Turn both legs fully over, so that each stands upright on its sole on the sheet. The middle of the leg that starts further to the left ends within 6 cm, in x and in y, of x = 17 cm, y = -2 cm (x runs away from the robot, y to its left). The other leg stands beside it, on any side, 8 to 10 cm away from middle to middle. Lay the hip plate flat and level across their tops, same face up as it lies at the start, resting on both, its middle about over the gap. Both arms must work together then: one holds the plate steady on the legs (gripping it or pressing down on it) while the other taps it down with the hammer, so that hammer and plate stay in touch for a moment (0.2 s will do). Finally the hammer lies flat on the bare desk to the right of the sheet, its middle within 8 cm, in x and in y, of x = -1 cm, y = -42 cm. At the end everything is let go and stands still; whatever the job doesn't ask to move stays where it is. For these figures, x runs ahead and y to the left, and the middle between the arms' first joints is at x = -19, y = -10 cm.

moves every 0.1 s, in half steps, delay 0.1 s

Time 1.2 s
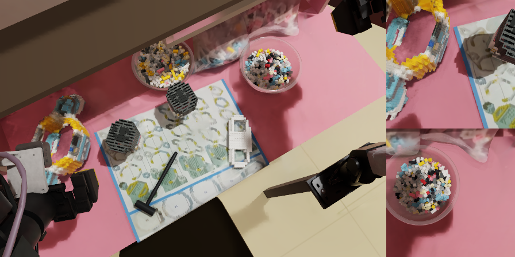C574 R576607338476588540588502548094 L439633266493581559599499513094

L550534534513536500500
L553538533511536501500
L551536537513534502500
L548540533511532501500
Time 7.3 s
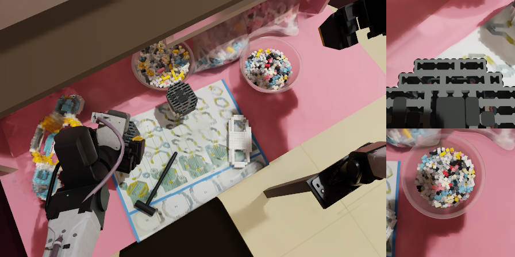C574 R570612331468588535588514546094 L460662293517572567597500476062

R444510447479516543500 L503476499504500502490
R445508450479514543500 L505450498508500502490
R446506451479514543500 L513424488507498499490
R450506453477514542500 L520404483508498497490
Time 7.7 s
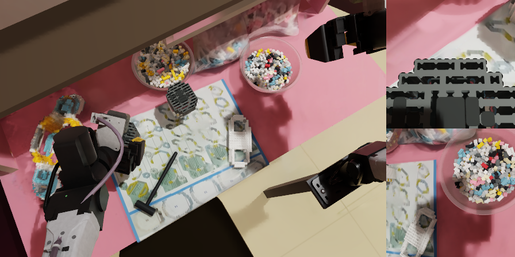C574 R562616324455584530586534537094 L460660292517574566597499476062

R462500463481510533500 L519420489510498498490
R462500463481510533500 L520438492508492484490
R457502461480510535500 L522458487500484469490
R454506453478510540500 L531462487500480455490
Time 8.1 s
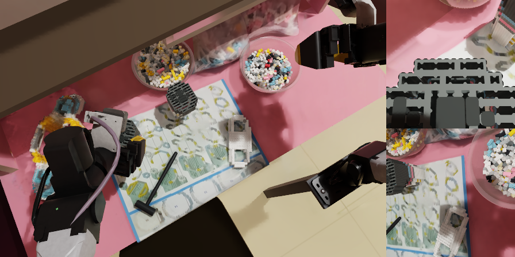C574 R557618319443578526582549529094 L463650289518572567598496479062

R455506451475512541500 L535452493504478451490
R457506452473512540500 L538454495506478447490
R457506452471512539500 L541460494504478446490
R459506453472512538500 L544470493503478445490
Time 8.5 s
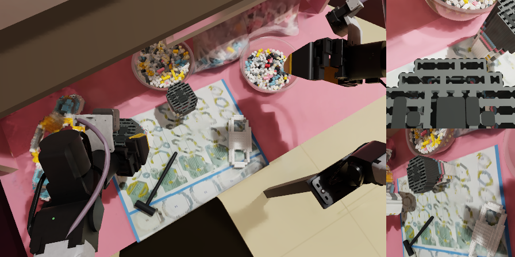C574 R550620313431568524572566521094 L466644289524567571596475491062

R462506454471512535500 L547484487499478444490
R466506456472512533500 L547498483496478442490
R467508459472512533500 L546506480493478443490
R466508461473510531500 L543506481493478443490
